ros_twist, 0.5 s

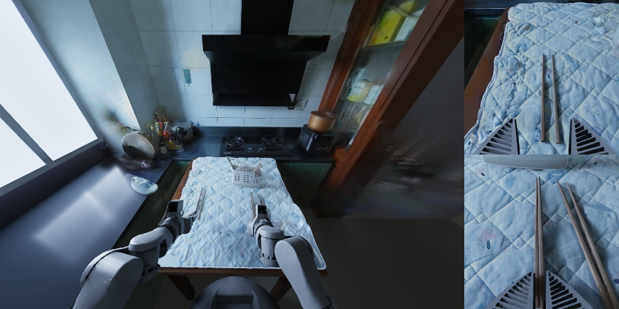R 439 -103 21, 64 -3 -77, -5 -100 -1, 10. L 435 232 102, 75 0 -67, 0 -100 0, 60. Base. Camera 53 23 699, 84 0 -55, 0 -100 0

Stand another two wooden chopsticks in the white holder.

right_twist: {linear: {x: 0.009, y: -0.004, z: 0.073}, angular: {x: -0.02, y: -0.01, z: 0.35}}
right_gripper: {position: 0.000}
left_twist: {linear: {x: 0.000, y: 0.000, z: 0.000}, angular: {x: 0.00, y: 0.00, z: 0.00}}
left_gripper: {position: 0.061}
cmd_vel: {linear: {x: 0.000, y: 0.000}, angular: {z: 0.000}}
